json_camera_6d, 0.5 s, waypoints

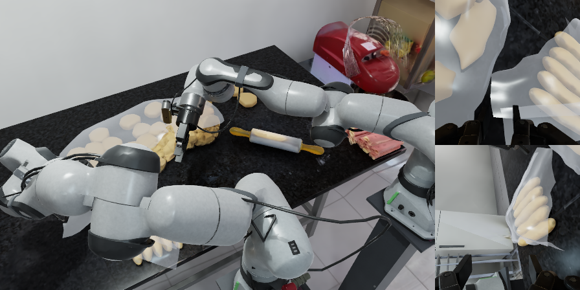R -132 41 1203, -21 91 -36, -5 35 93, 70. L -388 215 1189, 50 59 64, 77 4 -64, 31. Camera 1057, 0 -70 -72
{"right": {"position": [-0.132, 0.041, 1.203], "rotation": [-0.976, -0.217, 0.027, -0.053, 0.354, 0.934], "gripper": 0.070}, "left": {"position": [-0.388, 0.215, 1.189], "rotation": [0.400, -0.809, 0.430, 0.770, 0.042, -0.637], "gripper": 0.031}}

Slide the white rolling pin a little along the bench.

{"right": {"position": [-0.132, 0.041, 1.203], "rotation": [-0.976, -0.215, 0.024, -0.055, 0.356, 0.933], "gripper": 0.070}, "left": {"position": [-0.431, 0.171, 1.147], "rotation": [0.403, -0.811, 0.424, 0.767, 0.046, -0.640], "gripper": 0.065}}
